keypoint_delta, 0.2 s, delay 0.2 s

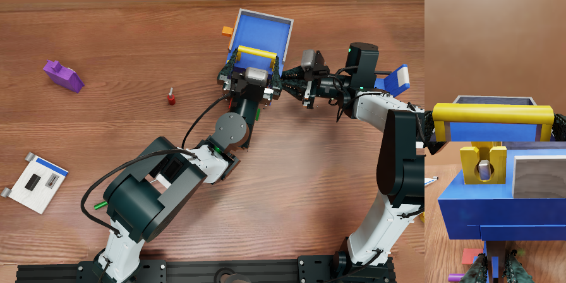R 158 757 416, -96 17 24, 24 -1 97, 12. L 92 656 413, 24 -25 94, 97 0 -25, 80. Camera 899, 0 95 33, 100 0 0

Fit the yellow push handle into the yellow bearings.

R500500500502500509498500490 L496505490498507502507504501
